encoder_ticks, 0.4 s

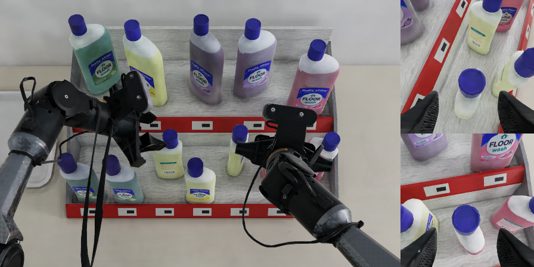R joints 34 92 -69 -38 48 68, 386 -162 212, 62 -15 -77, -23 -97 1, 55. L joints -12 110 -92 -41 61 76, 419 80 215, 20 -61 -77, -95 -31 0, 55. Camera 5 -6 967, 48 0 -88, -1 -100 0
2438,3097,1265,1610,2590,2818,55,1910,3295,1000,1580,2742,2915,55

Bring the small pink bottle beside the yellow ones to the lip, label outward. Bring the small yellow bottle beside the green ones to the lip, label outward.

2433,3133,1251,1591,2588,2866,56,1893,3310,1009,1574,2716,2919,56
